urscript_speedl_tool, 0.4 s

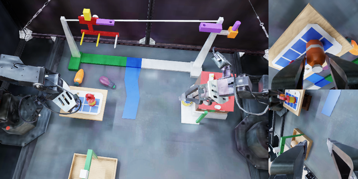R 170 596 269, -75 64 16, 66 71 23, 32. L -207 717 314, 14 98 12, -63 0 78, 29. Camera 838, 2 90 44, 100 -2 0

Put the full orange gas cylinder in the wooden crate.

speedl(in_tool([0.000, 0.000, 0.000, 0.00, 0.00, 0.00]), a=5) # right
rq_move(127) # right
speedl(in_tool([-0.011, -0.006, -0.107, 0.00, 0.01, 0.02]), a=5) # left
rq_move(171) # left
